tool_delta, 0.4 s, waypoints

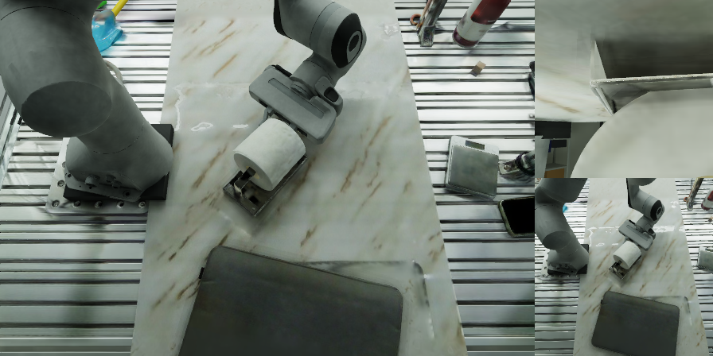R 5 647 375, -64 20 -75, 76 2 -65, 27. Camera 709, -1 92 38, 100 1 0

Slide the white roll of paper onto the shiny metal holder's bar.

R497500507501503502473
